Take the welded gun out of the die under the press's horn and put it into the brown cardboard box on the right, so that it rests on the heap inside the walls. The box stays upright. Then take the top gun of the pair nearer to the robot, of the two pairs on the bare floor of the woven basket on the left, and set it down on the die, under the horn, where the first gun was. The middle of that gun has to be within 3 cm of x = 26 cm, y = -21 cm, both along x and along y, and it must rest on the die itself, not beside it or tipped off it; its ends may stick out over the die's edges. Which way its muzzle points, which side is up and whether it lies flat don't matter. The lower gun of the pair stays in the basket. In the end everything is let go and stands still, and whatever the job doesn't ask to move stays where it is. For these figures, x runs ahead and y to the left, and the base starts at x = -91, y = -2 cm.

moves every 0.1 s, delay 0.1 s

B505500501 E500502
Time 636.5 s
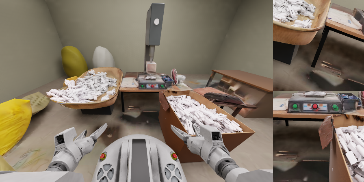C529 R568606333499538592600499502119e551561172 L440611332502541591593467513119e456561170 E500530

B510501500
B515501500
B519501500
B521502499
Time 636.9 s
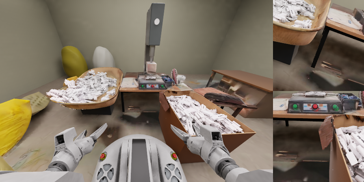C529 R565607335499538592600499502119e547562174 L436611334502541591593467513119e452562172 E500530

B522502499
B522502499
B522503499
B522503499
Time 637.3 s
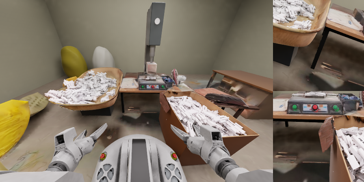C529 R569605336499538592600499502119e552561175 L440610335502541591593467513119e457560173 E500530

B522503499
B522503499
B522503499
B522503499
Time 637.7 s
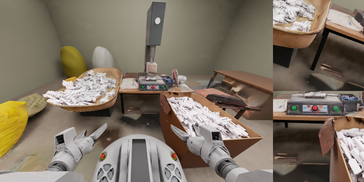C530 R569607335500538593600499501119e550562175 L440611336503541591594467512119e455562174 E500530

B522504498
B522504498
B521504498
B521503499
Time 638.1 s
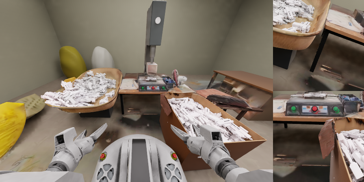C529 R569607335499538593600499501119e551563174 L440612335503541591593467512119e456562173 E500530

B521503499
B522503499
B522503499
B522503498
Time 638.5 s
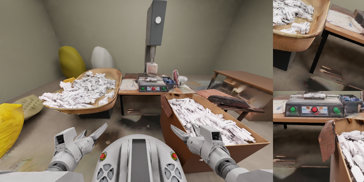C529 R571605336499538593600499501119e553561176 L442610336503541591593467512119e458561174 E500530

B522503498
B522503498
B522504499
B522504499
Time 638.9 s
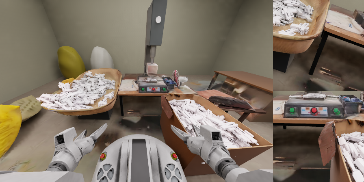C530 R570608335498538592600499502119e553563174 L441612334502541591593467513119e458563172 E500530

B522504499
B522503498
B522503498
B522503499
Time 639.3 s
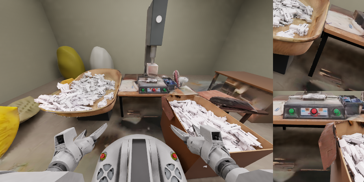C530 R568605336499538593600499501119e550561175 L440610335503541591593467512119e455560173 E500530

B522503499
B522503499
B522503498
B522504498
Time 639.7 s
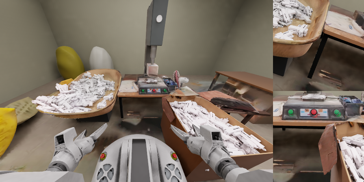C529 R572607336498538592600499503119e555562175 L443611334501541591593467513119e461562172 E500530

B522504498
B522504499
B522503499
B522503499
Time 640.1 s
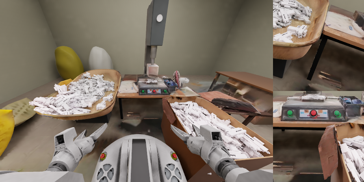C530 R567606332499538592600499502119e550561172 L439610332502541591593467513119e455561170 E500530

B522503499
B522503498
B522503498
B522504499
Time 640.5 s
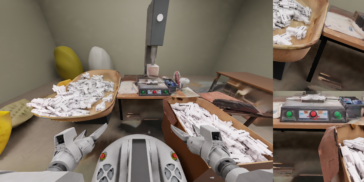C529 R569608336499538592600499502119e552564176 L440613335502541591593467513119e457563173 E500530

B522504499
B522504499
B522503499
B522503498
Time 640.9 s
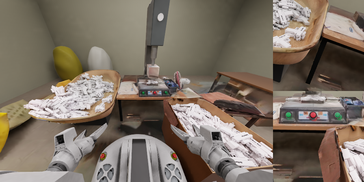C530 R570610334499538592600499502119e552565174 L441615334502541591593467513119e458565172 E500530

B521503498
B521503499
B521503499
B522503499
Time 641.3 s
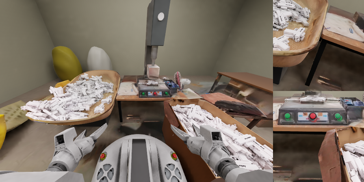C530 R566610334498538592600499502119e549565173 L437614333502541591593467513119e454565171 E500530

B522503498
B522504498
B522504498
B522504498
